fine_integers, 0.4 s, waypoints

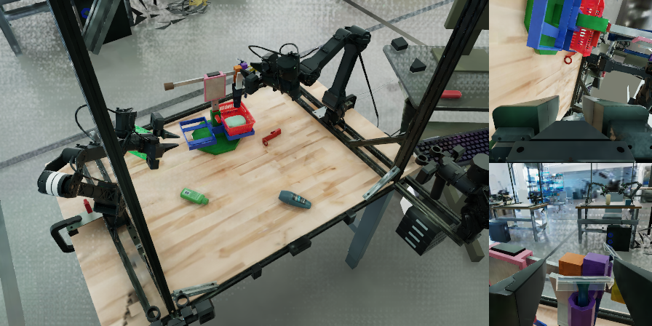R 132 -128 311, 94 33 -4, 33 -94 -5, 52. L 104 181 149, -11 -93 -35, 20 -37 91, 26. Camera -791 462 1036, 57 -36 -74, -53 -85 0
13237,-12786,31137,-20689,-2992,-19739,5170,10362,18084,14919,19348,1229,-2389,2616

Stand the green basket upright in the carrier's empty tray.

12587,-13064,31121,-20667,-2924,-19750,5193,10367,18099,14899,19269,1100,-2399,2658
